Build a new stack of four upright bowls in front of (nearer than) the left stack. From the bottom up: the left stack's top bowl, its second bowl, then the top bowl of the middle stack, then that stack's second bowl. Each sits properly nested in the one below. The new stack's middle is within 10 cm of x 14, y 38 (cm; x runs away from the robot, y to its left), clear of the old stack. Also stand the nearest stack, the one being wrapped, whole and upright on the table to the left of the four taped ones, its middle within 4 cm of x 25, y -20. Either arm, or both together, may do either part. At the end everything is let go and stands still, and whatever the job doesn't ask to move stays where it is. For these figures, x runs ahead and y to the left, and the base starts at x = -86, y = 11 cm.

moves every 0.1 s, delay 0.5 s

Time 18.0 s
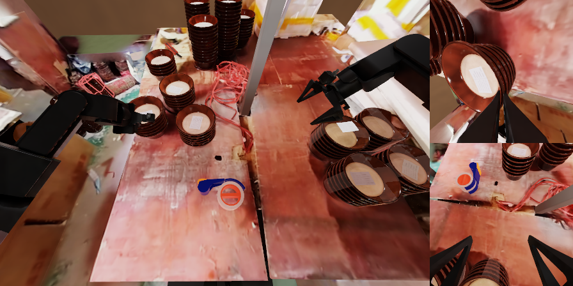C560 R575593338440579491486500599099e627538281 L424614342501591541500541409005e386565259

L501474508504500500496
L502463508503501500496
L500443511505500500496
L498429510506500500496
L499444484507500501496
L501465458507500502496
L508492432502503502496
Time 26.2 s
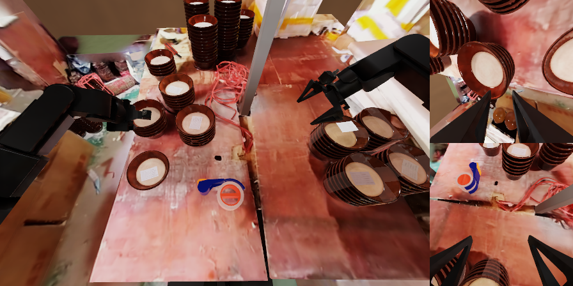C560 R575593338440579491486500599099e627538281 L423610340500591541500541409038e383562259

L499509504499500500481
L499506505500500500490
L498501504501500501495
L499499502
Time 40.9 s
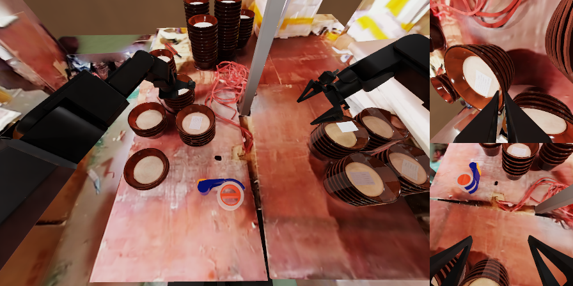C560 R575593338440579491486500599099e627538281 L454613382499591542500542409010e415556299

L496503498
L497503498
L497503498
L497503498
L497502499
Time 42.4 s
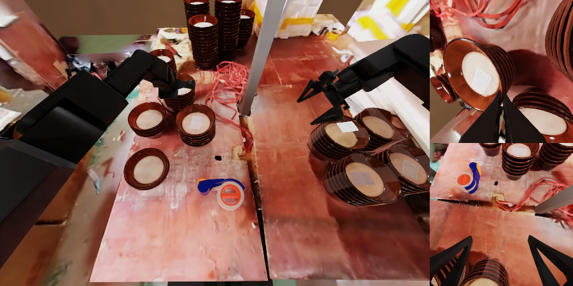C560 R575593338440579491486500599099e627538281 L454613382501591542501542409004e415556299

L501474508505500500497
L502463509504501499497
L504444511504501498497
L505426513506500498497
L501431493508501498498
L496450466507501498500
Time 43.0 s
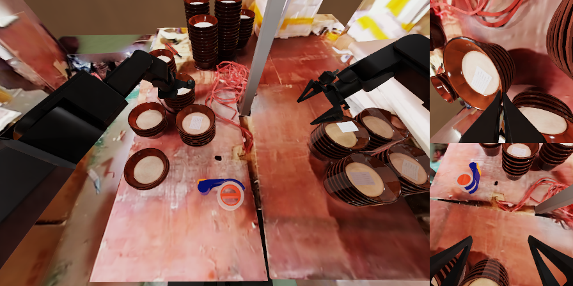C560 R575593338440579491486500599099e627538281 L452612381498591542500542409003e414555299

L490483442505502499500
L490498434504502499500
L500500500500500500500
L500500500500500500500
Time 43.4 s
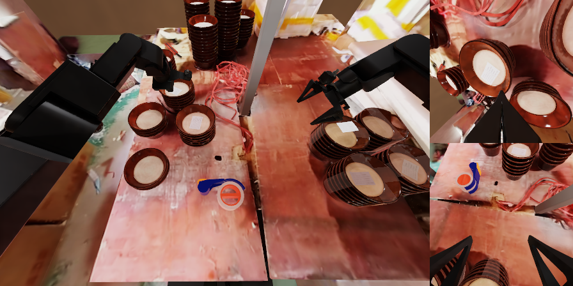C560 R575593338440579491486500599099e627538281 L452594380499591541501541409000e410555296

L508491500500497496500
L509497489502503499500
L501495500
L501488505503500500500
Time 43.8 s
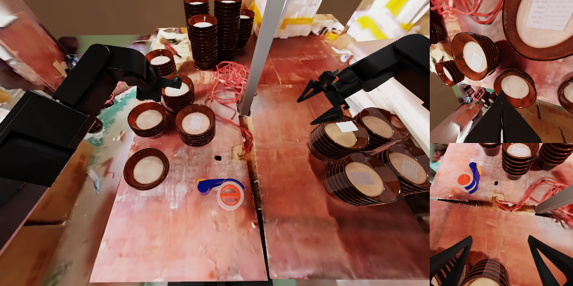C560 R574593339440579491486500599099e627538281 L444596361497592539502539408000e400561284

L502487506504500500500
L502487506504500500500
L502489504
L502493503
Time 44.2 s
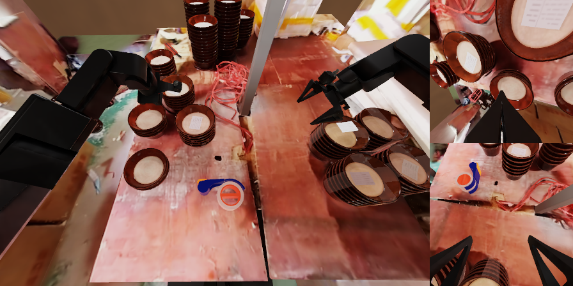C560 R575597332440579491486500599099e627541275 L446602352499593537503537407000e400566277

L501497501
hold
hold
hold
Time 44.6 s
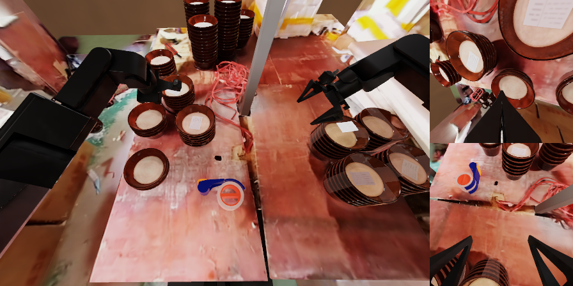C560 R575597332440579491486500599099e627541275 L446600353498592539502539408000e400565277

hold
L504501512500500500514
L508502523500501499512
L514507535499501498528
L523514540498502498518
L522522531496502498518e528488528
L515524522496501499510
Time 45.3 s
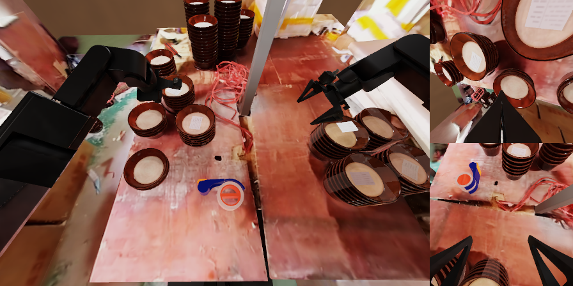C560 R575597332440579491486500599099e627541275 L445599356497591542502542409007e402564280

L505524509497500501505
L506521500497499500500
L508514497
L510511496497501500500
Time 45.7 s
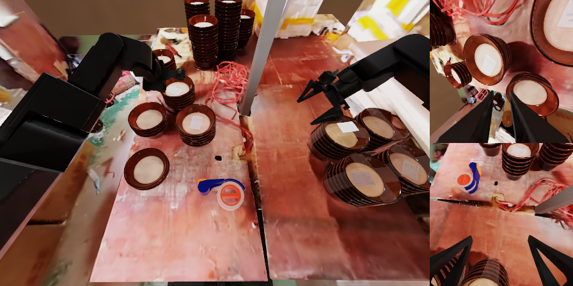C560 R575597332440579491486500599099e628541274 L451601371501590543501543410035e408560287

L510511495497501500500
L510510496
L510510496
L510510496
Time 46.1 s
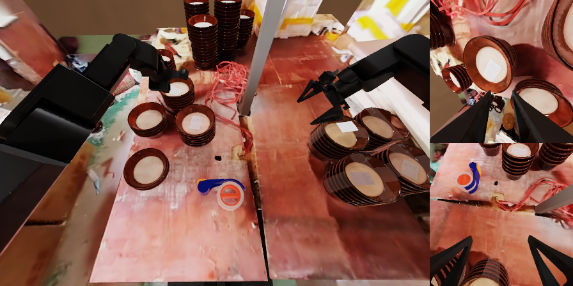C560 R575597332440579491486500599099e627541275 L449604373499590543502543410038e410558290

L508508496
L503505497
L500502499
hold
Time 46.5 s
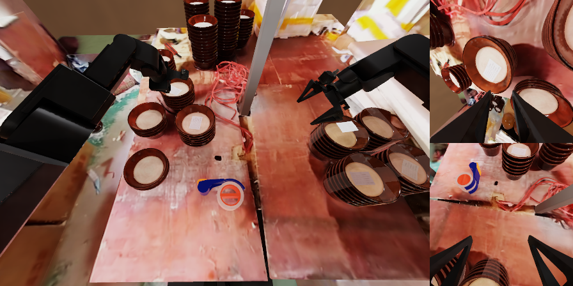C560 R575597332440579491486500599099e627541275 L450605373499591542502542409038e411559290

hold
hold
hold
L503508498
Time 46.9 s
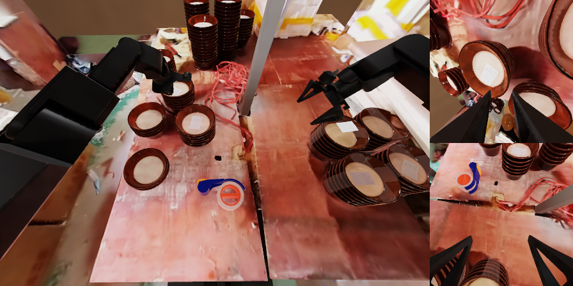C560 R575597332440579491486500599099e627541275 L452607372499591541501541409038e412560290

L505516497
L504521496
L502520498
L499514503500500500486
L499511504500500500486
L499508505500500500482
L499504505500500500490
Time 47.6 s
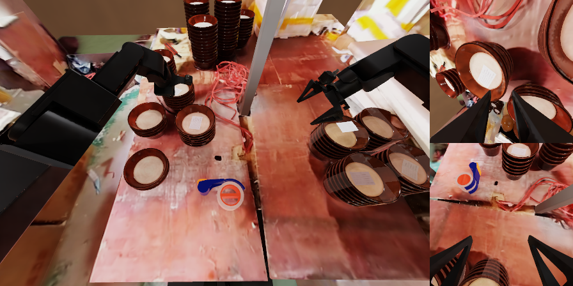C560 R575597332440579491486500599099e627541275 L453613371500591541501541409038e413561290

L499500504500500501495
L499500502
L499498502
L499498501
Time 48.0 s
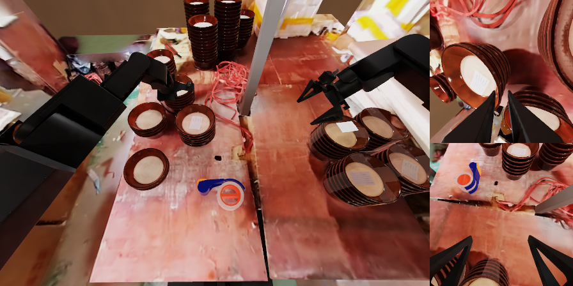C560 R575597332440579491486500599099e627541275 L453618372501591540501540409015e414562290

L499498501
L499498502
L499499501500500500488
L499499501500499500488
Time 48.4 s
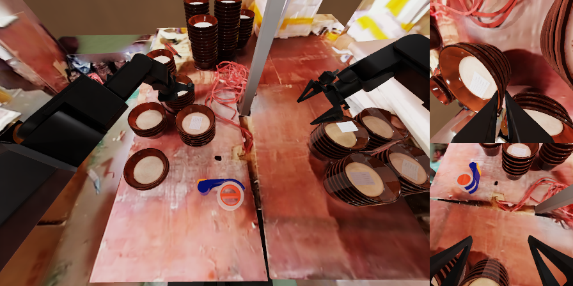C560 R575597332440579491486500599099e627541275 L453619373500592540501540408012e414561291

hold
hold
hold
hold
hold
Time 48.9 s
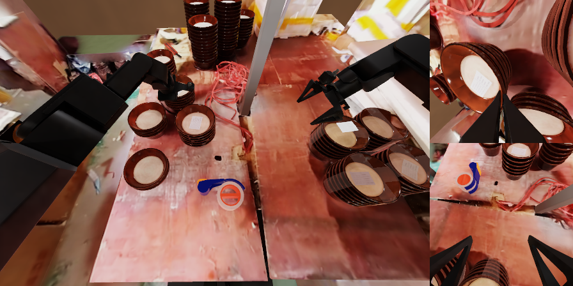C560 R575597332440579491486500599099e627541275 L453618373500591541501541409003e414561291

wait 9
L499494503503500500498
L498487507505500500498
L498475507504501500498
L498463509504501500498
L500444511504501499498
L499427514506501499498
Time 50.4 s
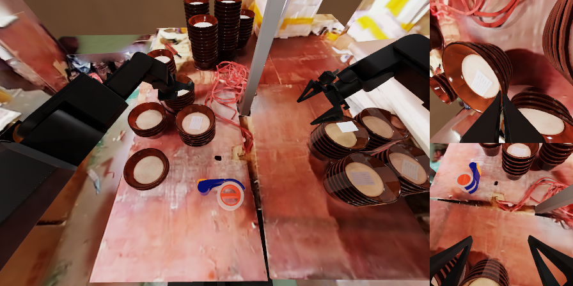C560 R575597332440579491486500599099e627541275 L453618374500591542502542409003e414561291

L494428496509501499498
L487440472509501499498
L481468449507502499498
L480488439505501500498
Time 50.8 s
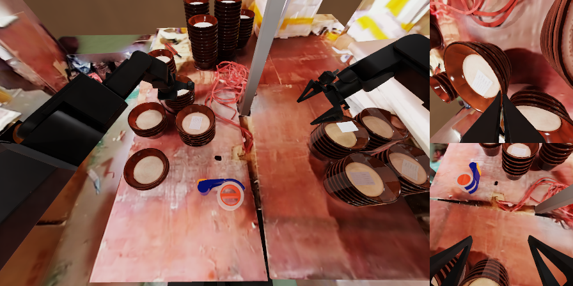C560 R575597332440579491486500599099e628541275 L453615371498593538501538407003e413561290

L484487437506502501498
L487480439508503501498e452489453
L487477440509503500498e451477453
L483482435507504503498
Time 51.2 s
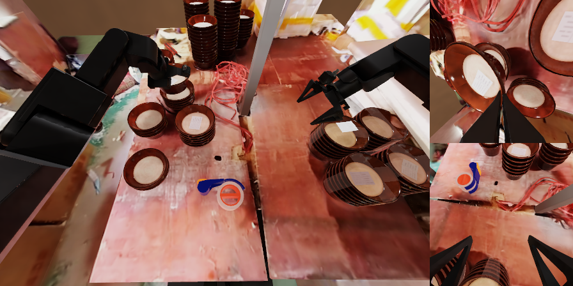C560 R575597332440579491486500599099e627541275 L450599360500592540502540408003e405562283

L488489431504504501498
L492489432504504500498
L488485435505503501498e465461450
L487485436506503501498e467450451
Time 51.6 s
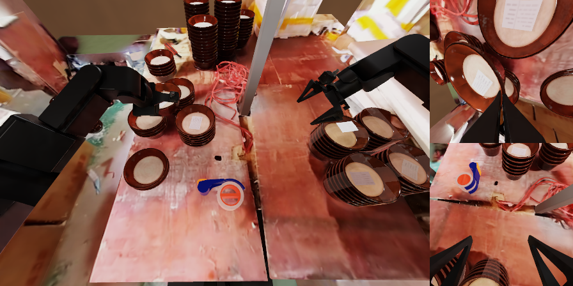C560 R575597332440579491486500599099e627541275 L442601331499591542504542409003e388566259

L486495435504505503498
L492506433502505501498
L497513454502503500498
L498518472502503501498
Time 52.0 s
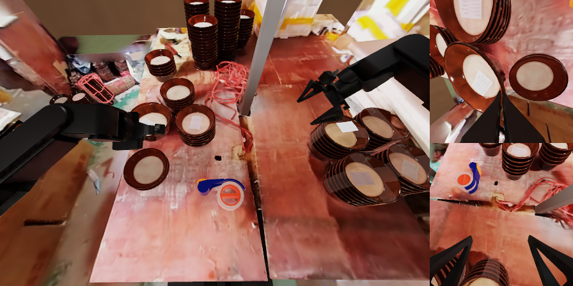C560 R575597332440579491486500599099e627541275 L439604307501591541505541409002e377558241

L502513494503502499498
L504512497
L505503504
L505496506503501499498
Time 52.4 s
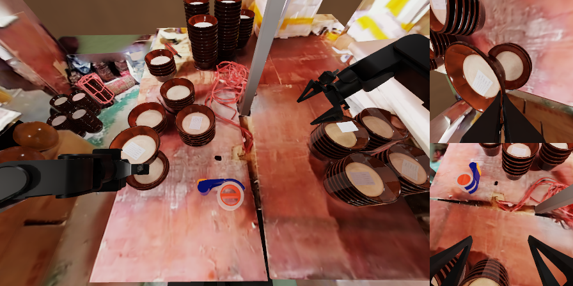C560 R575597332440579491486500599099e627541275 L432610281498591541501541409002e369546226

L505492505503501499498
L505491505503501499498
L505491506503501498498
L506491505503501498498
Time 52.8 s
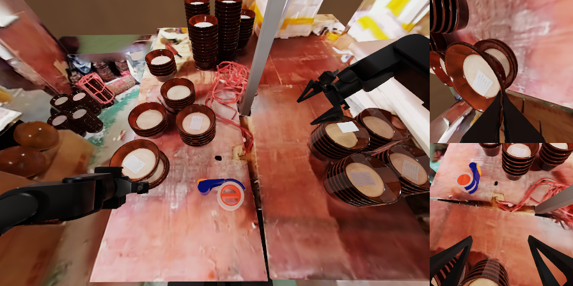C560 R575597332440579491486500599099e628541275 L432617279499591541501541409002e369545223

L504492503
L504493503
L502494503
L501496503
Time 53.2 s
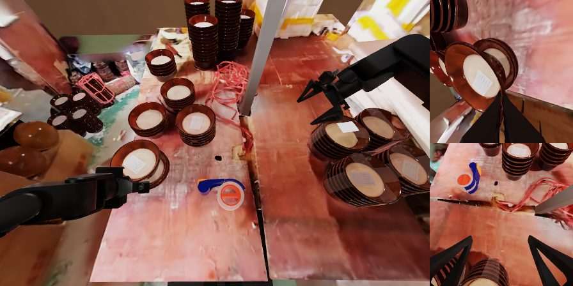C560 R575597332440579491486500599099e628541275 L432617279499591542501542409002e369546223

L500498501
L500499501
hold
hold
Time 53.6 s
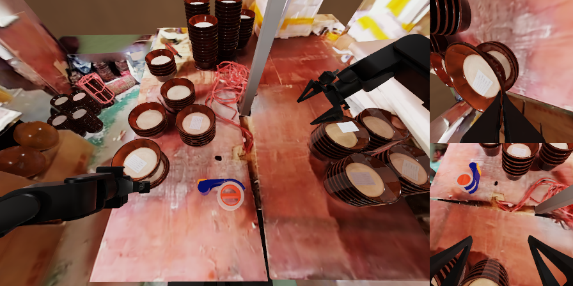C560 R575597332440579491486500599099e628541275 L433616280500590543501543410002e369546223

L500511499
L500523497
L499532493
L498536490496498500498
L497530494497499501498
L497525495497499501498
L497519495
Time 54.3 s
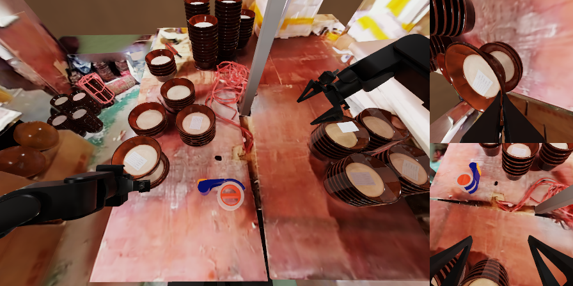C560 R575597332440579491486500599099e628541275 L433617282501588548499548412002e369547223

L498515495
L498511496498499500536
L499508495498499500536
L498507495498499500527
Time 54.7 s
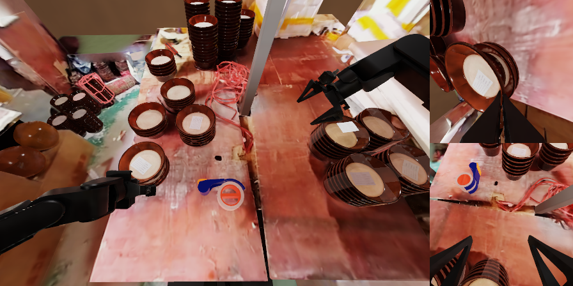C560 R575597332440579491486500599099e628541275 L433627281500589546499546411002e371553222

L499507495498499500507
L498507495
L499507494
L498507495
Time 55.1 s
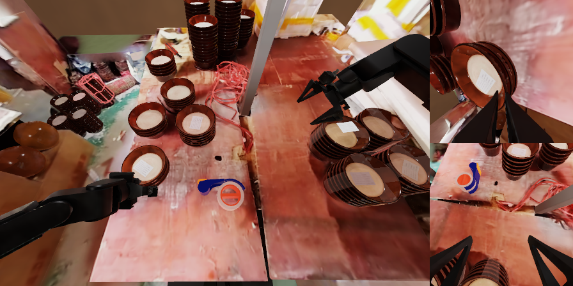C560 R575597332440579491486500599099e628541275 L433629281500589546499546411031e372554222

L499505496
L499502498
L500501498
hold
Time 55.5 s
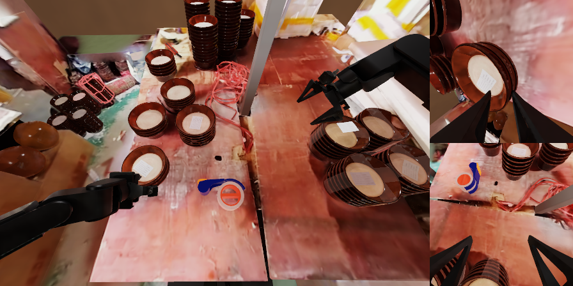C560 R575597332440579491486500599099e627541275 L433629280500589546500546411038e372555222

hold
L500485498
L500470497
L505454515
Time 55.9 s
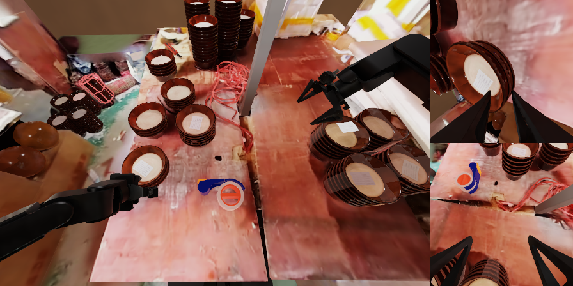C560 R575597332440579491486500599099e627541275 L433630280500589545500545411038e372554221

L504446536503503501500
L509455566507504500500
L511471575506504500500
L514485577503501498500
L512489573
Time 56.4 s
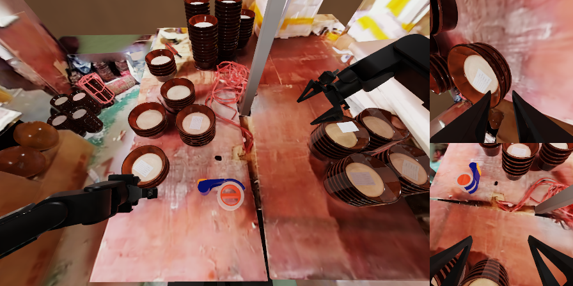C560 R575597332440579491486500599099e627541275 L434625276500592538501538408038e372554224

L508489572501500501500
L509489571500501500500
L509489571500501500500
L508488571500500500500
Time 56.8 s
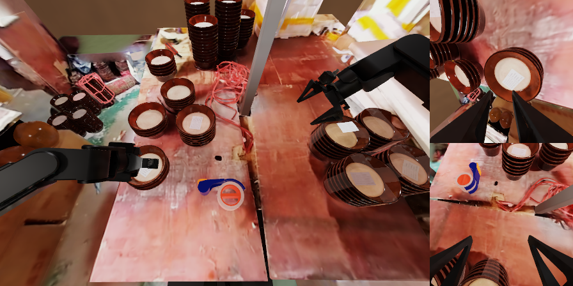C560 R575597332440579491486500599099e628541275 L439612302503591542495542410038e375557237

L508488570499500500500
L508488571499500500500
L508491570499500500500
L508494567499500500500
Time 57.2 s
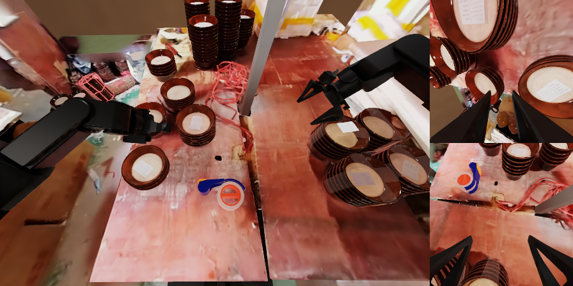C560 R575597332440579491486500599099e627541275 L444609328504591542492542410038e386563258

L504506551
L501516536
L496521516
L496518504
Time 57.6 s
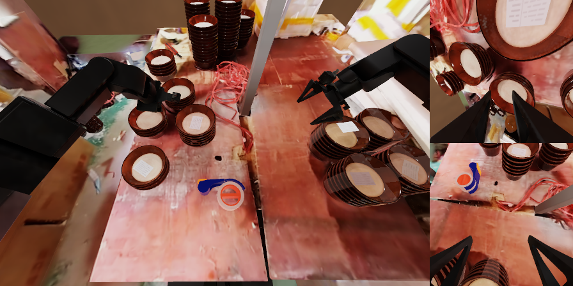C560 R575597332440579491486500599099e628541275 L449605355506591541488542410038e398560278

L497507502
L498502500
hold
hold
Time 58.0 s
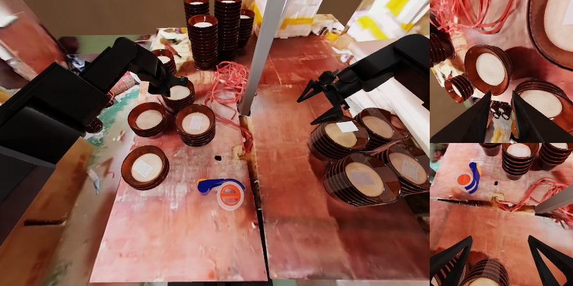C560 R575597332440579491486500599099e627541275 L451611371506591540488541409038e407555290

hold
L501505499500501500500
L503512498
L502517498
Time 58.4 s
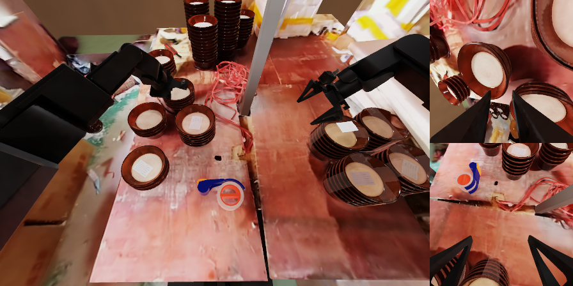C560 R575597332440579491486500599099e627541275 L450612371506591541489541410038e409556290

L501520498
L500516501499500501486
L499513503499500501486
L500508505500500500482
L500504506500499500490
L499500504500499501495
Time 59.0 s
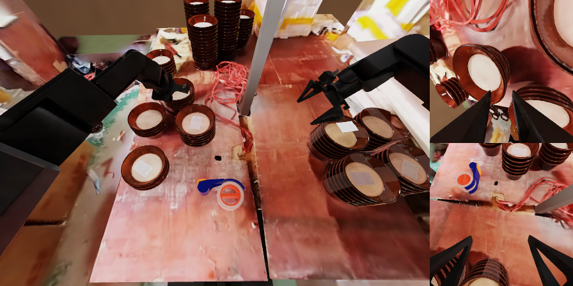C560 R575597332440579491486500599099e627541275 L451618371506591541488541410034e410557291

L499499502
L500498502
L499498502
L499498501
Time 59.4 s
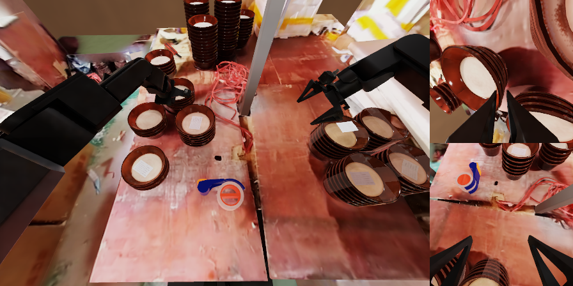C560 R575597332440579491486500599099e627541275 L451622372506591540488541409012e412557291

L499497501
L500497501500500500488
L500497501500500500488
L500499500500500500495
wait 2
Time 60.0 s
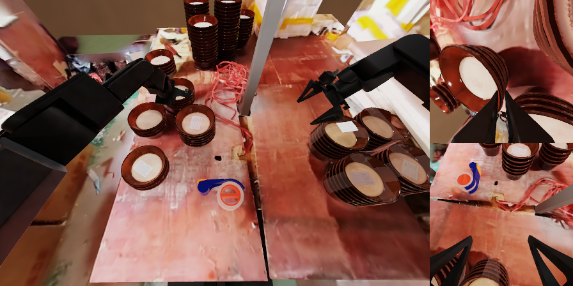C560 R575597332440579491486500599099e627541275 L451623372506592540488540409012e412557292

hold
hold
hold
hold
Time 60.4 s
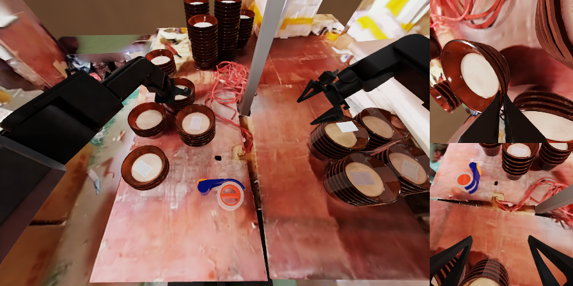C560 R575597332440579491486500599099e627541275 L451622373505591540488541409005e412557292

hold
L499494504503500499496
L499487508505500499496
L498476509504501499496
L499465510503501499496
L497446512504500500496
L497431516505500499496
L492429501506499498496
L485436483506498498496
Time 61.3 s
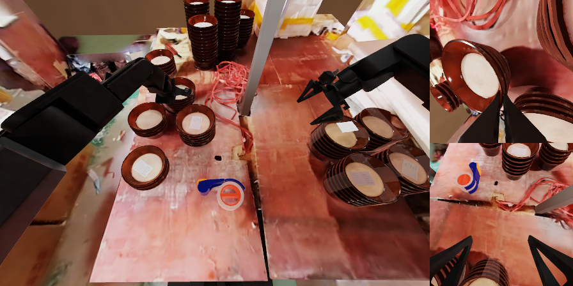C560 R575597332440579491486500599099e627541275 L452622373505591541488542410005e412556292

L480464459506500499496
L478489442504500500496
L479498433
L481492436504501500496
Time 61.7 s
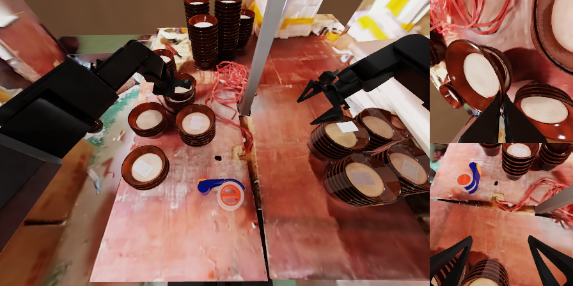C560 R575597332440579491486500599099e628541275 L453605372505592540487540409004e408555290

L482484440506501500497
L482485438505501500497
L482489435504501501497
L482491434504501501497
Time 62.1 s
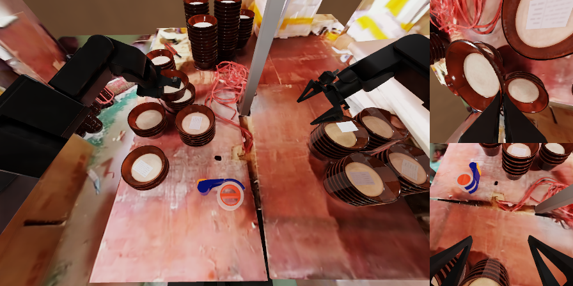C560 R575597332440579491486500599099e627541275 L447602349506592539488540409004e395558276

L483491434504502501497
L483491434503502501497
L483494436503501501497
L483497437503501502497
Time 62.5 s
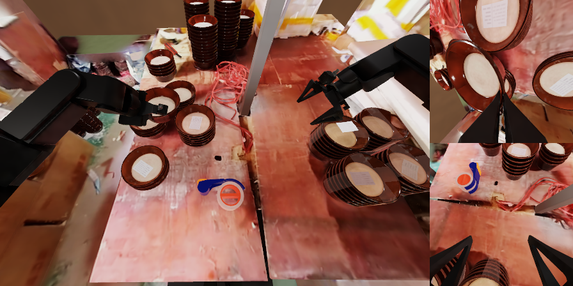C560 R575597332440579491486500599099e627541275 L440602321506591541489542410004e380557252

L487507449501502502497
L491514462501503502497
L496512486
L498509496
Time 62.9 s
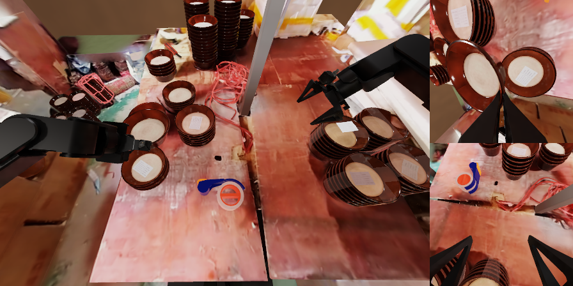C560 R575597332440579491486500599099e627541275 L434603294507590543491544411004e370547232

L498500508503500501497
L498499506
L499497506
L499496506
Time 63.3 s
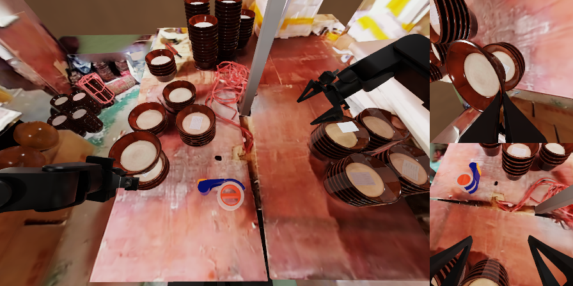C560 R575597332440579491486500599099e627541275 L431611280507591542487542410004e367537223

L499496506
L500496506
L499496505
L500497504
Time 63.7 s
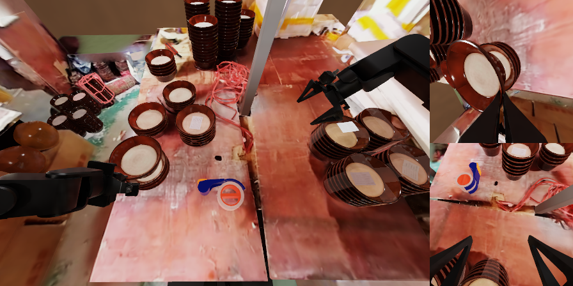C560 R575597332440579491486500599099e628541275 L431611280506590542487543411004e367537223

L499499502
L500499502
hold
hold
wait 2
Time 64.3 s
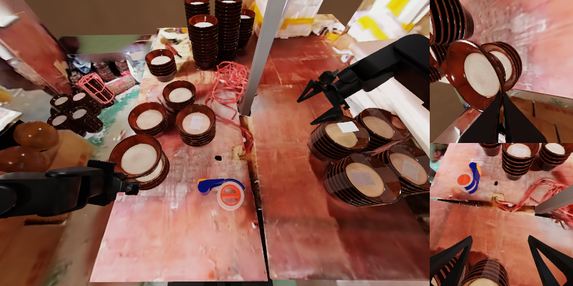C560 R575597332440579491486500599099e628541275 L431611281506590543487544411004e367538223

L498512497500500498497
L496524495501500495497
L494533489497499496497
L495533489496499499497
L498526496
L500521496
